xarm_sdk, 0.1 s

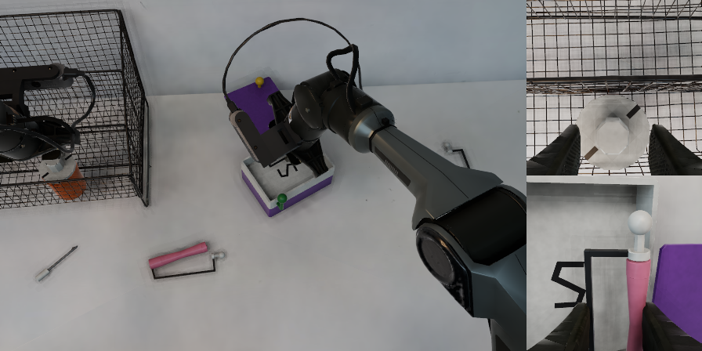R 460 -71 81, 28 16 -95, 82 47 33, 28. L 428 292 161, 37 -1 -93, -1 -100 0, 36. Camera 10 -6 783, 49 -3 -87, -6 -100 0
right.set_servo_cartesian([459.8, -70.9, 80.8, 161.0, 0.1, 119.6])
right.set_gripper_position(242)
left.set_servo_cartesian([427.7, 292.3, 160.9, 179.9, -21.7, -0.4])
left.set_gripper_position(306)

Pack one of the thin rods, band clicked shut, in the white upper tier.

right.set_servo_cartesian([459.8, -71.0, 85.0, 160.6, 0.2, 119.7])
right.set_gripper_position(150)
left.set_servo_cartesian([427.8, 292.2, 160.9, 179.9, -21.8, -0.5])
left.set_gripper_position(308)
